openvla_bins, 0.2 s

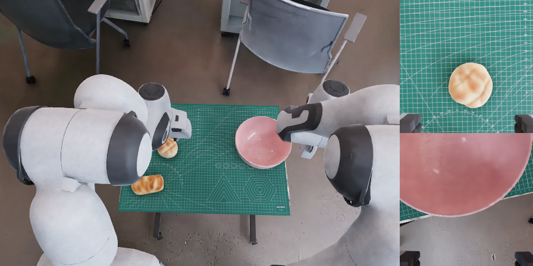R 354 13 1089, -1 46 89, 25 -86 45, 77. L -128 16 1109, 0 46 89, 100 5 -2, 78. Camera 1120, 0 -46 -89

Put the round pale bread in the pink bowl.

129 128 133 128 124 120 255 129 128 134 128 128 128 255
